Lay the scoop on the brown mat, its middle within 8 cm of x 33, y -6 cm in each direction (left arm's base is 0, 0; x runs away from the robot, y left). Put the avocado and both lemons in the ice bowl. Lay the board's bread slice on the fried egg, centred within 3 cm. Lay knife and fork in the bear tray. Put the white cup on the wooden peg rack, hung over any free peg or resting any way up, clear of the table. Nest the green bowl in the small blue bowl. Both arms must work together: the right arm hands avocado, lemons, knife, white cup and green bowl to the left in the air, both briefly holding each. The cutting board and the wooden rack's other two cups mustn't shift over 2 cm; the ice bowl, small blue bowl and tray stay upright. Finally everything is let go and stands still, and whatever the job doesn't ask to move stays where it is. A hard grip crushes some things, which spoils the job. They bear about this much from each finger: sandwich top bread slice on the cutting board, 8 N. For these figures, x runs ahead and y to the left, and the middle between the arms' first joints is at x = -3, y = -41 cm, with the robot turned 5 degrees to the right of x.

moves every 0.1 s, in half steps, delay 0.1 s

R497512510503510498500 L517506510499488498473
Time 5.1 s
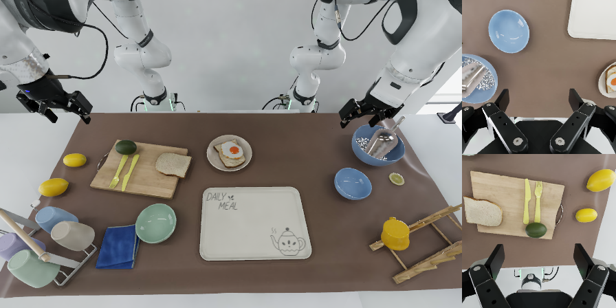C554 R391615358497600509400497501087e400563469 L597622363497599512400498493088e605565473

R495526516504520495500 L536510521499478496473
R488556537510544490500 L574522542497450492474
R484582555514564482500 L605528564494428489491
R480600570516580478500 L629532585494410485500
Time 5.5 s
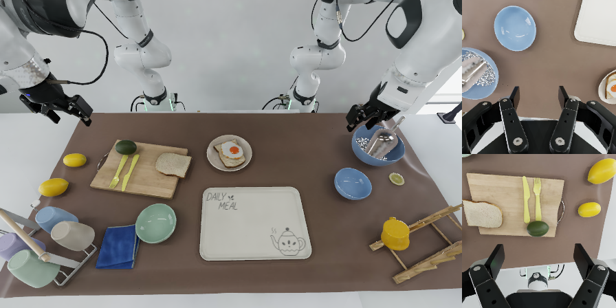C554 R389621361500599514401498517087e399563469 L604626365496599513403500474061e606564476

R478608577516590475500 L637530599492402483500
R481606582515594474500 L634530605491398482500
R485604586515596474500 L625532603491396482500
R489600588514598475500 L619534598491396482500
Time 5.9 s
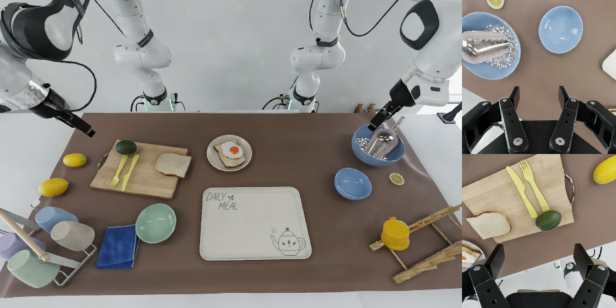C554 R384638370519596520419503559087e397562472 L626631376499600510429506430061e608562487

R490600587514598475500 L615534593491396482500
R493602588514600475500 L614534589491396482500
R493604588514600475500 L615534586493396480500
R505614584512592476500 L618534587493396480500
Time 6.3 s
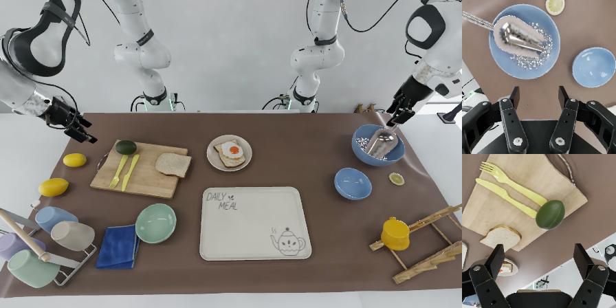C554 R380657382540591514463502593087e394561479 L647637389503600508483508402061e607561497

R516622578512584479500 L619534588493396480500
R530602557506558485500 L623534590491396482500
R539578538503534490500 L627536592491396482500
R533538518499518496500 L623552590492404483500
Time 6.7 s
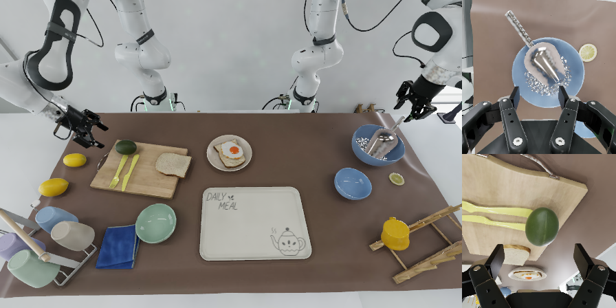C554 R382673390549587507489498599087e393560482 L665643399507599509530506405061e607561500

R524510505498512497500 L619568588492412483500
R517494500496508498500 L581574564496440488500
R513488498494506499500 L546574541497466492500
R513488498494506499500 L516548518498484494500
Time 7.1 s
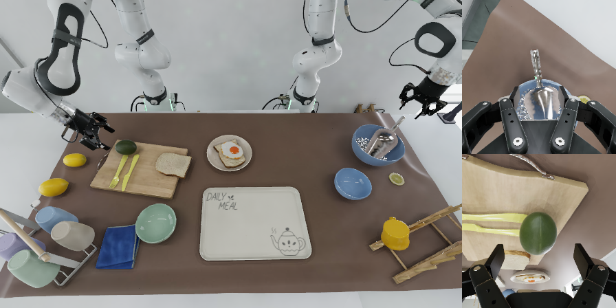C554 R383676391549587507491498600087e394560483 L680653410508599509562502421061e607562501

R513488498494506499500 L504526505501492494500
R511490502496504498500 L503510500501496494500
R508494504 L504502499501496494500
R504498505 L503500498
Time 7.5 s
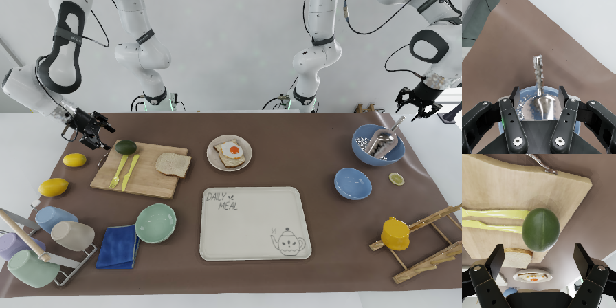C554 R385675391550587504493500600087e394560485 L680656411509599509563501423061e607562501

hold
hold
R496502498
R496502498
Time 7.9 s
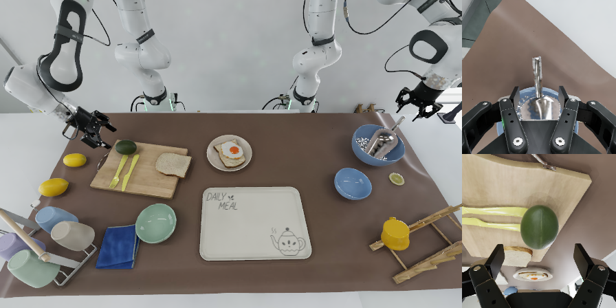C554 R385674391550587503494500600087e394560486 L681656411511599509564500423061e607562501

R496502498
R498502497
hold
hold
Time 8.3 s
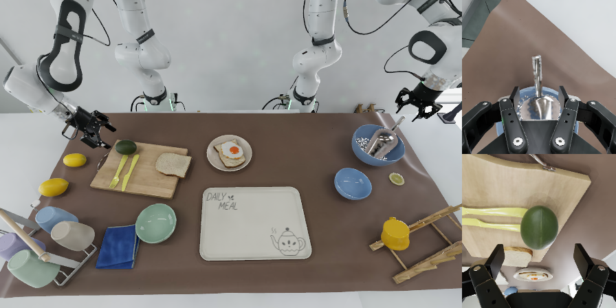C554 R385674391550587503494500600087e394560486 L680656411511599510564500424061e607562501

hold
hold
hold
hold
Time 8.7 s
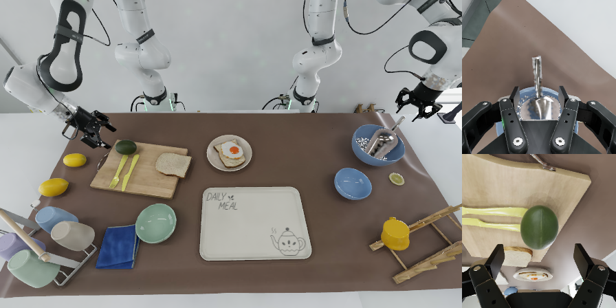C554 R385674391550587503494500600087e394560485 L681657411511599509565500424061e607562501

R510522497 L502520503
R523544498 L506542505
R538574501 L509570508
R552598506 L510590510
R549592508 L509586508
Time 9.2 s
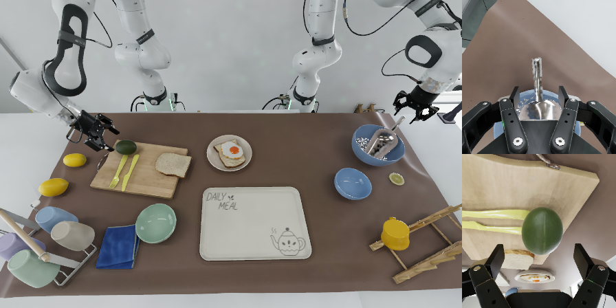C554 R389681390550586503495500600087e394560482 L681664412511599508564499423061e608561500

R542576509 L509572506
R525546506 L508544504
R512520503 L508520501
R505506504 L508506501
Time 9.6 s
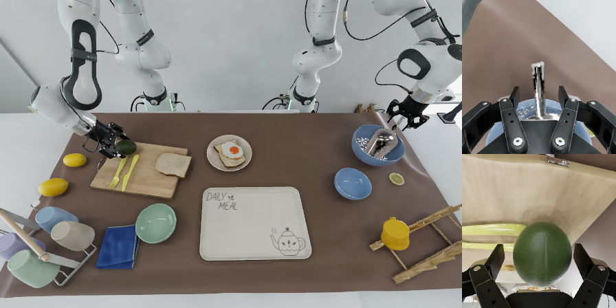C554 R394691391550586504495498600087e395561477 L681673412510599509564500423061e610561497

R504500502 L508500501
R504500502496498501460 L508498501500498500460
R504500502496498501460 L507498502500498500460
R505500504497498500460 L507498502500498500460
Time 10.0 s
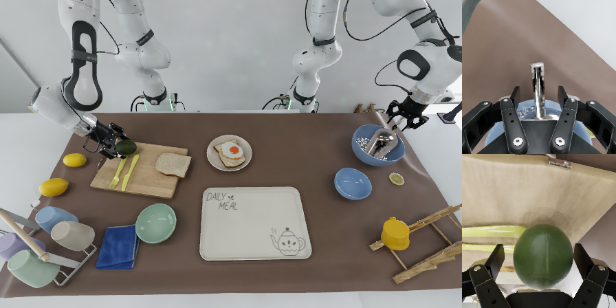C554 R394691391550587504495499600072e395561477 L682673412510599509564500423043e610561497

R505498506497498500460 L506500501500500500460
R499478506497498500460 L504478499498500504475
R495458506499500498460 L503460498495500506482
R502406503499500498460 L493410498488502514483
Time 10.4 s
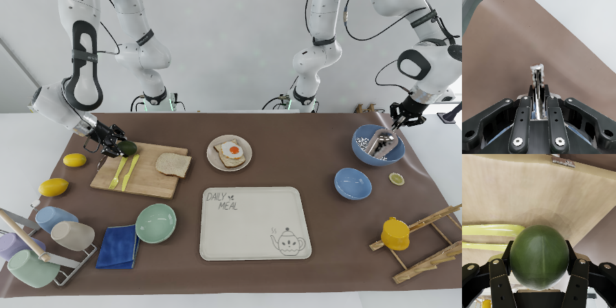C554 R394690390550587503494500600062e395561479 L683672413511599509565500424017e610561497

R510360503501500494460 L480366497482504523483
R559348498503500490490 L429352498479514528483
R601358494505500486490 L380354500477524530490
R642398493505498484490 L327398500480532527490
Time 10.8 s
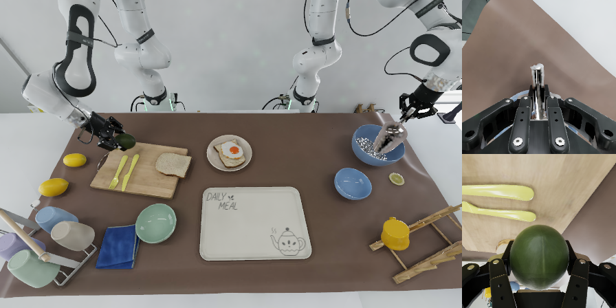C554 R401673389556583502493502600062e396560486 L680656412501600503564501423017e607562503

R674432489507498480490 L296440498484538522490
R685456486509498478490 L282474499487540520490
R686466488510500477490 L277494503488540517490
R684470485510500477490 L280506507489540516490
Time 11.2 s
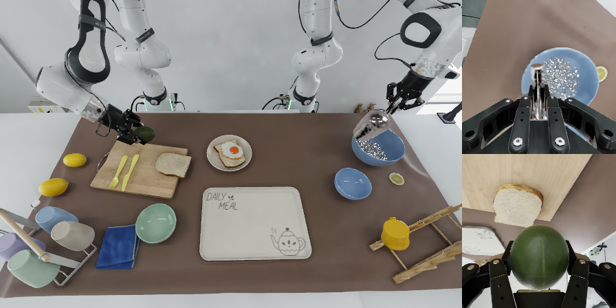C554 R430663387566575504491503600062e398559491 L653649409493600498550502414017e601564515

R680472480510502477490 L286510511489540516490
R679474475509500478490 L305544514489536516490
R681474471509500478490 L326576515491532514490
R684470465510500477490 L378622514490524510490
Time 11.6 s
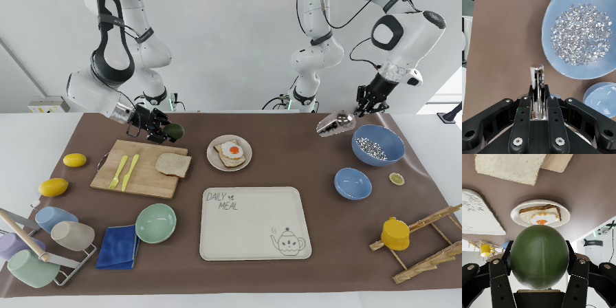C554 R458658386575566505491503600062e400560488 L625655409487599498535503406017e599566522

R687470462510500477490 L421654512492516509490
R687470459509498476490 L456658511492510509490
R692470459509498476490 L473652508494508509490
R693470457509496476490 L480616500498506507490
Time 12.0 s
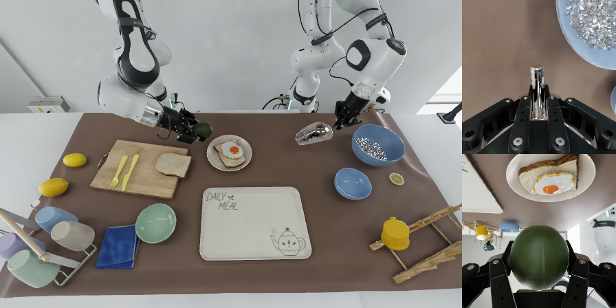C554 R486653383584555507491502600062e405560481 L617678411486599496531500405017e601565520

R696470458508496477490 L481586494498506507490
R693472457508496477490 L480558490498506507490
R689472458505496476490 L480542490498506507490
R654476462504496479490 L481524492498506507490
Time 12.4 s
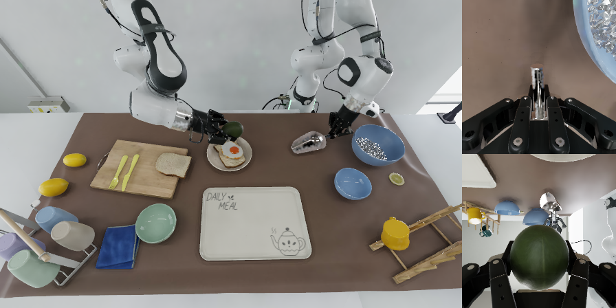C554 R514648380589544509490500600062e412563471 L617691411486599496530501405017e602563513

R622482466504496485490 L482512493498504507490
R574488469502498489490 L482502493495504506490
R542490476501498492490 L482498493495504506490
R524490482 L481498494495504506490
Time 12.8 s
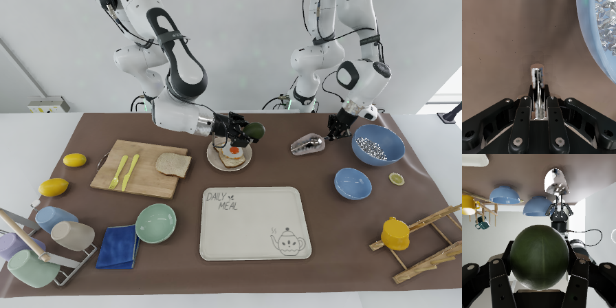C554 R527647377592539510490500599062e417566464 L617692411486599497530501405017e603563510

R516488488 L481498494496504505490
R514488489 L485498496496504505490
R514488492 L490500497
R512492493 L494500499
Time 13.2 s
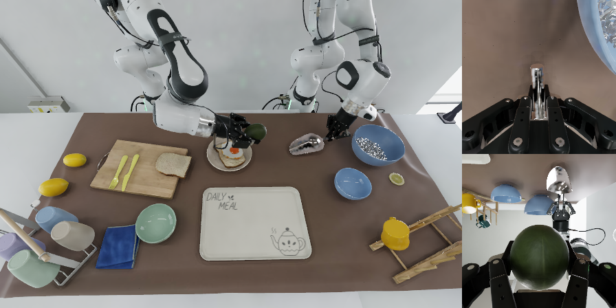C554 R528646376592538509490500599062e418567463 L615692410483599495528500404017e603563510

R509496496
R506500498
hold
hold
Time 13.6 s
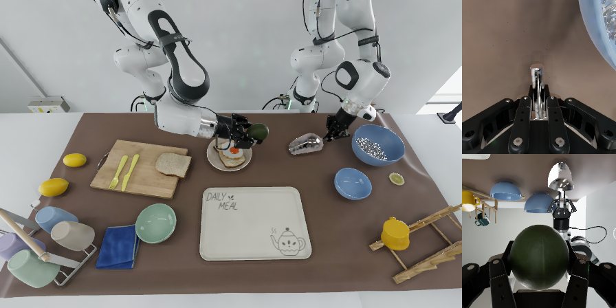C554 R529646376592537510489500599062e418567462 L615692410483598495528500404017e603563510

hold
R497496502
R498498504
R500498503
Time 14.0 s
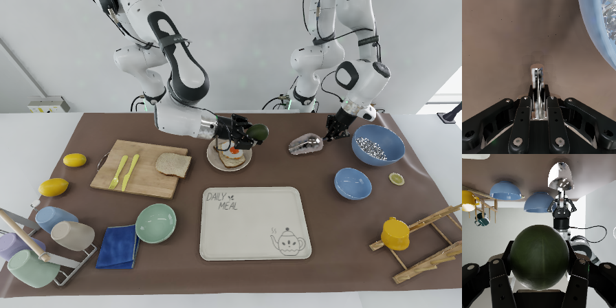C554 R529646375592537511489500599062e418567461 L615692410483598495528500404017e603563510

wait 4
L501498502500500500523
L501498502500500500523
L501476502500500500523
L501456502500500500513
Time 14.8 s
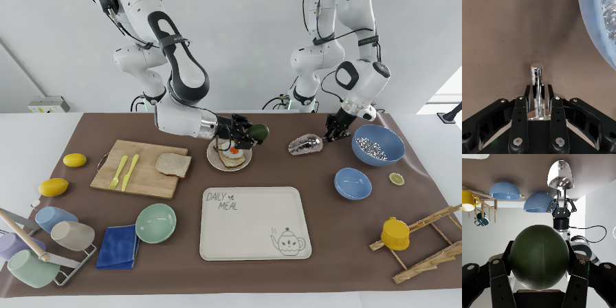C554 R529646375592537511489500599062e418567461 L615692410483598495528500404040e603563511

L501404502
L502358506
L487324500494508502500
L475312494485514504500
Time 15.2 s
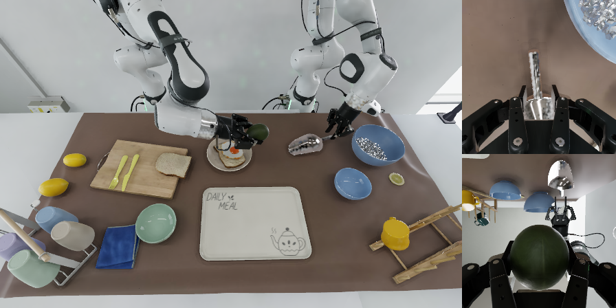C554 R529646375592537511489500599062e418567461 L612677408480598494525499403040e602565519

L440352480467534510540
L408396467453552518540
L382436459445566526540
R497502502 L376460455442570529533
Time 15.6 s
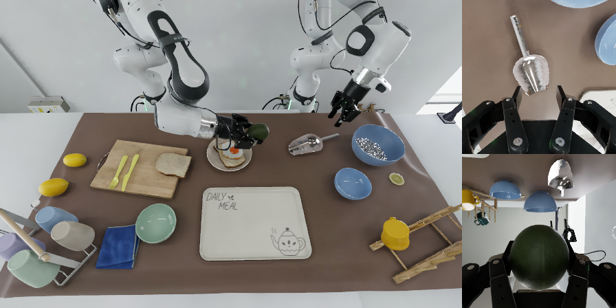C554 R529646375592537511489500599062e418567461 L600655402468592478504479402068e605569531

R497502502 L380470453439572528520
R497502502 L382472453439572528507
R497502502 L384468452438572527500
R497502502 L386468448438572527500
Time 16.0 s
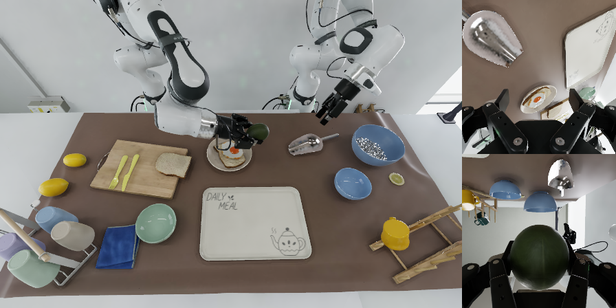C554 R529646375592537511489500599062e418567461 L581649394442574467475445420088e619570530

L387470443439572526500
L387472433439572526500
L383470421438570524500
L377470413438570521500e472456313
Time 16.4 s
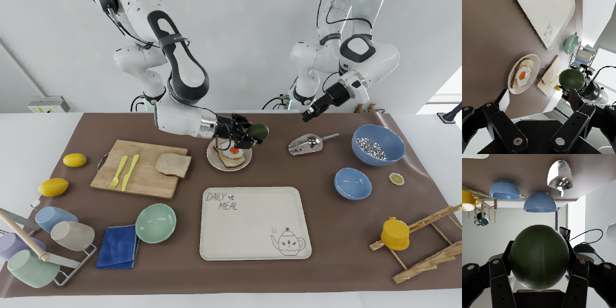C554 R529646376592537511489500599062e418567462 L562642389418549472465417457088e632569517

L364480412443564518500e421454309
L353494411450558513500
L360522423467538502500
L369546436481522494500
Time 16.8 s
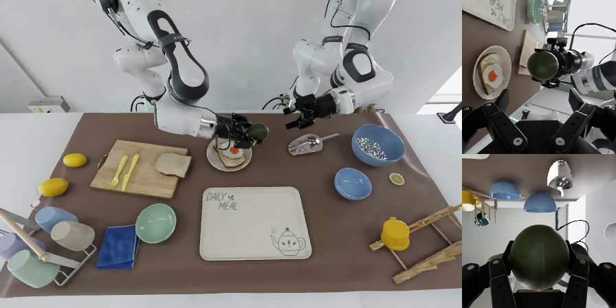C554 R529646376592537510489500599062e418567462 L541637381406531487470405491088e627565496

L390554453492510489500
L406550465496506491500
L430538473498502494500
L445532476498502494500
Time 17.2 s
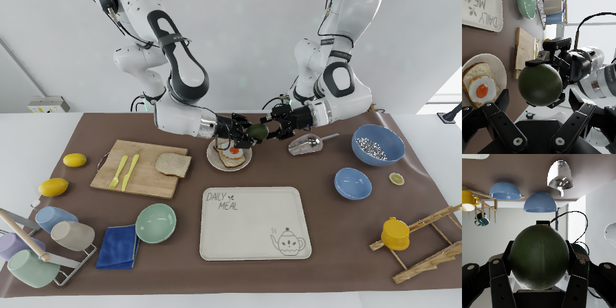C554 R529646376592537510489500599062e418567462 L525643377406532489468405495088e614563484

L466526481498500494500
L480520483498500494500
L491516484498500494500
L494514485498500494500
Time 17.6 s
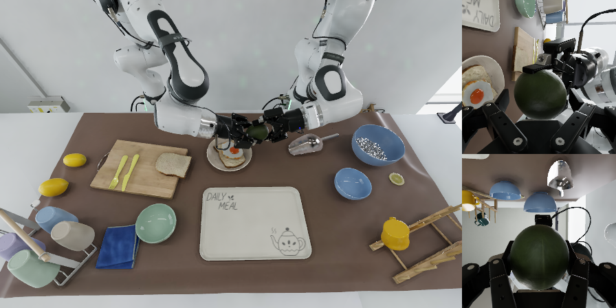C554 R529646376592537510489500599062e418567462 L521644376406532489468405495088e610563482

L495514486498500494500
L495516486498500494500
L495516486500500493500
L496514488
L498510491
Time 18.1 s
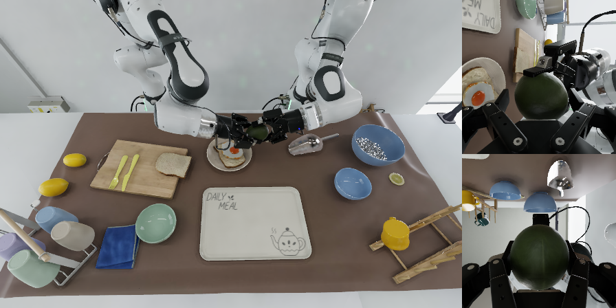C554 R529646376592537510489500599062e418567462 L520646375407534489466406497088e609563481

L502506496
L504500499
L506496501
L505494504
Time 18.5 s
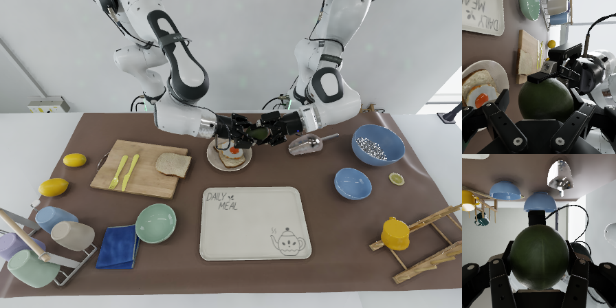C554 R529646376592537510489500599062e418567462 L521647374407535489465406496088e607563480

L502494506
L500496507
L500496507
L500496507
L500496507
L500496507
L502496506501502502460
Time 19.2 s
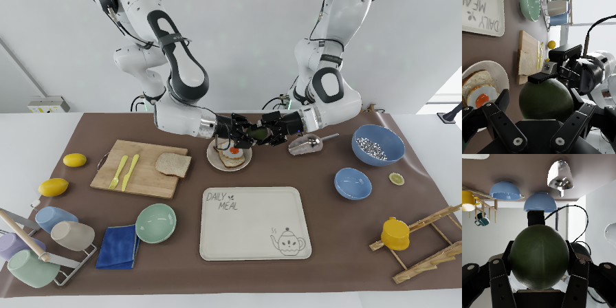C554 R529646376592537510489500599062e418567462 L521647374407535489465406496088e607563480

L502496506501502502460
L502496506501502502460
R504494499 L504502505500500500460
R504494499 L502504506500500500460
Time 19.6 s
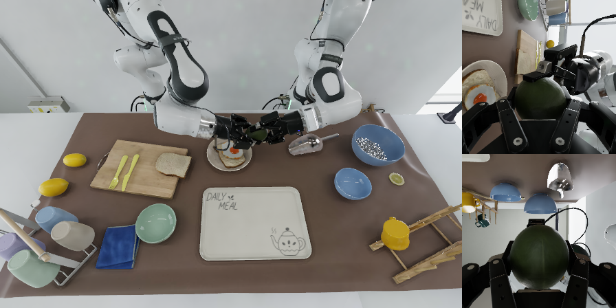C554 R528647376592537510489499599062e418567462 L520646374407534489466406496065e607563480

R504494499 L502504506500500500460
R504494499 L502504506500500500460
R504494499 L502504506
R504494499 L501504504
R504494499 L501504504
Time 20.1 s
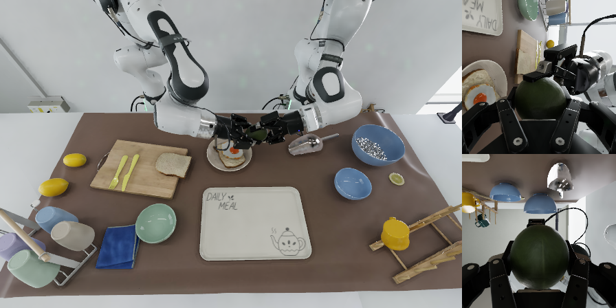C554 R529647376592537510489499599062e418567462 L521646374407534489466406496065e608563481

R503494498500500500525 L501504504
R503494498500500500525 L500504503
R484486495500500500525 L521496504
R464480492500500500521 L541488504
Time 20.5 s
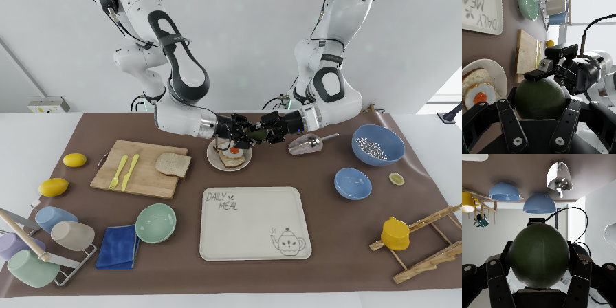C554 R529645376592537511489500599079e417567462 L521647375407535490466406495065e609563481

R413480490498498504508 L593468508498500494490
R368480491498494507500 L637448512497498490490
R329498499489484516460 L674444522497494480490
R308518507482474523460 L691444531496490471490
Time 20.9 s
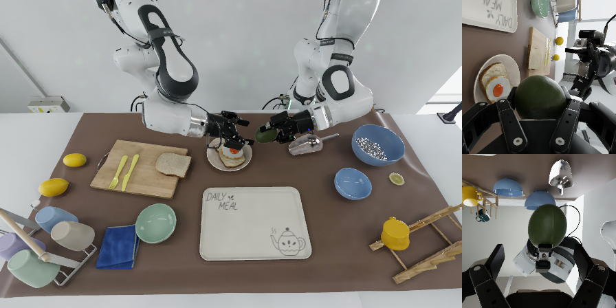C554 R512640372590540514483504598079e413565464 L541647377412546492454411496065e618563490

R302542516473464530460 L696452541494488462490
R308556517465456534462 L692460543492488456490
R315564517462450536478 L688466544491488452490e531520634
R318564511459446536488 L687474539493488448490e500518620
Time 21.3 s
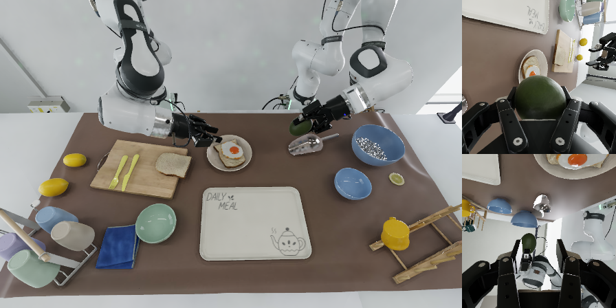C554 R485645372579557523463514592036e408564466 L569644384424564487436423496065e628565504

R322560506459444536500 L687480539496488445490
R321558502458442537500 L687484539498490444490
R321556502458442537500 L689484538498490444490
R320554503458440537500 L689482538498490444490
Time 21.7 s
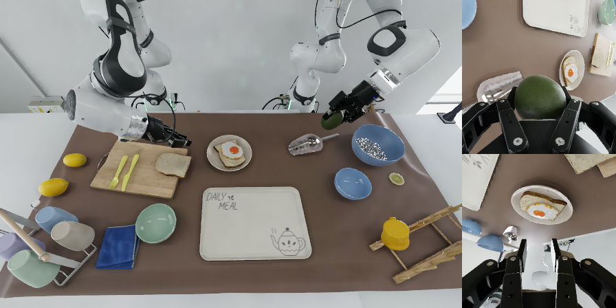C554 R457653372557577528436521574034e405564466 L599644390447583483416446496065e627568520

R319554506458440537500 L690480540498488444490
R319552506458440537500 L690478540498488444490
R319554506458442537500 L691478541498488444490
R320558510459442536500 L691480541498488444490
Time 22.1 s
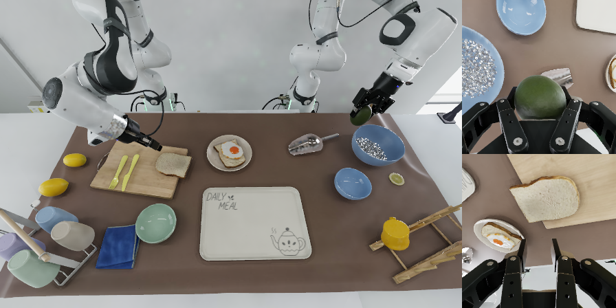C554 R429659369531592523413518546034e403563469 L629645397475595479404473493065e622569528

R322562516461442534500 L670508537498490451490
R322564519461442532500 L650536533498492457490
R338580521464448529500 L597578520498496471490
R354592525469452526500 L556610511500500483490
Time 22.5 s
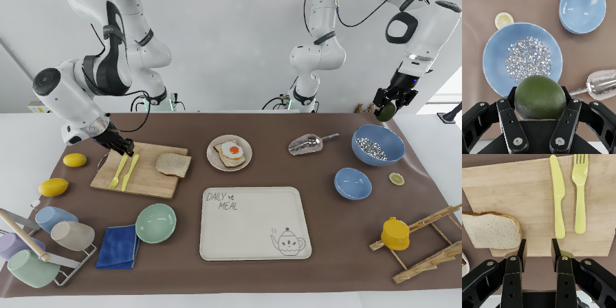C554 R401667367508599509402506519034e400561474 L652649402499597477401497488065e618570531

R406594528480466517500 L530620503501502492490
R452590529489478508500 L522618496
R484564525495486504500 L524602492
R496540518497490502500 L528586491
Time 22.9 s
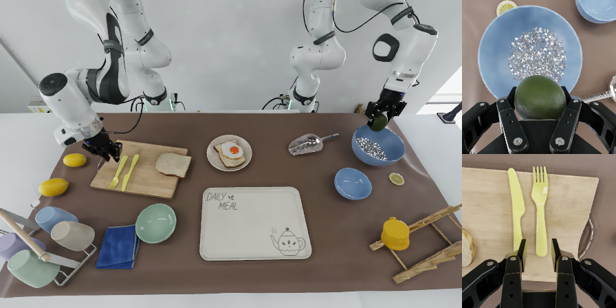C554 R390678369501600501400501508034e399561476 L652667404501597476401498489065e617569528

R495526514500490503500 L532572489
R496520511500492503500 L532562489
R496518511500492503500 L532540489
R496518511500492503500 L530522490
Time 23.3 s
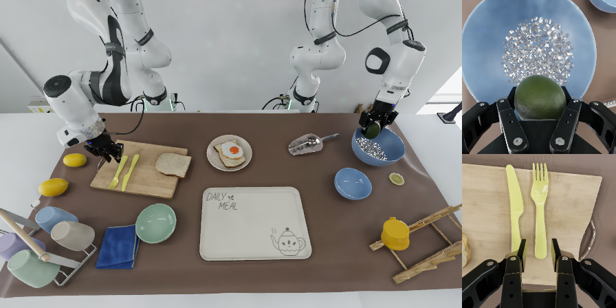C554 R390679369501600500400500507034e399561476 L652678404501597477401498489065e618567523

R497518510500494500500 L529508488
R499514508 L528500487
R499508506 L526498488
L527498490
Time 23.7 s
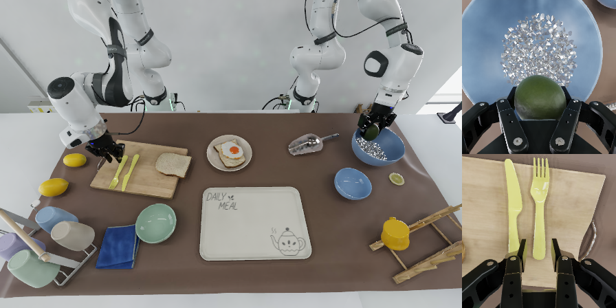C554 R390681371500600500400500504034e399561476 L653679404501597477401499489065e618566521

L526498488
L522500489
L514500492
L506502495
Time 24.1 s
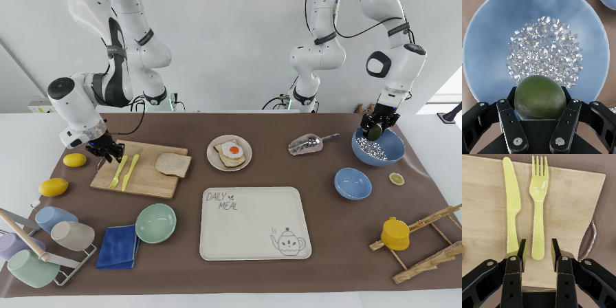C554 R389681371500600500400500504034e399561476 L656678403503597478401500489065e618565519

R503498498
R503498498 L496498501
R503498498 L494498502
L494496502
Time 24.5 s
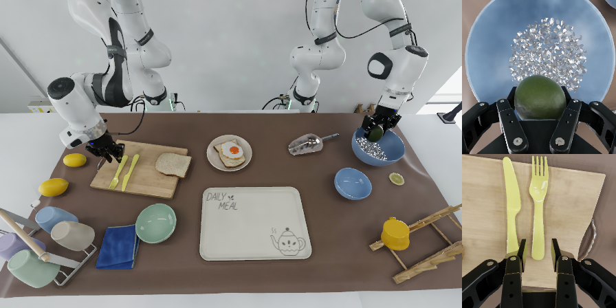C554 R389681371500600500400500504034e399561476 L656679402503598479401501489065e618565517

L494496502
L494496502
L494496502
L495496504
L495496504
L495496504
R502514496 L495496504498500501514
R501530494 L495496504498500501514
R501552492 L495482504498500501514
R501574492 L495466506498500501508
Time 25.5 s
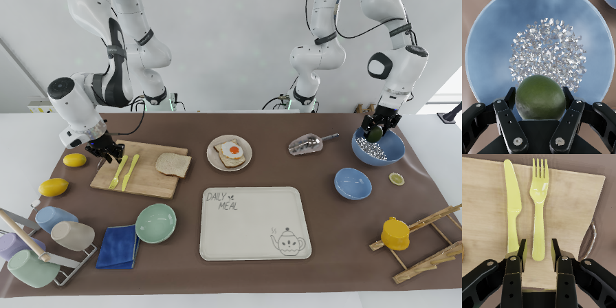C554 R389683369500600499400500504034e399561474 L656678402503597478401501489079e618565519

R499576496 L494432515
R499568498 L494398522
R500554500 L496372525
R501542502 L500360530
